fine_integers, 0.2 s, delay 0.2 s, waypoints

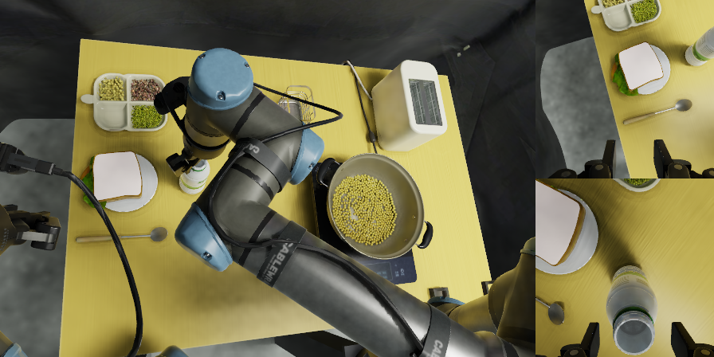R 507 135 192, 0 0 -100, 57 -82 0, 62. L 375 375 354, 25 -7 -96, -26 -97 0, 35. Camera 292 199 874, 24 -28 -93, -7 -96 27
50674,13493,19221,-29929,-9444,18,6227,37494,37517,35413,30504,-3973,4071,3504

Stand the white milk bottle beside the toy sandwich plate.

49297,8583,28221,-29310,-10622,-601,6173,37520,37495,35347,30519,-4082,4037,3535
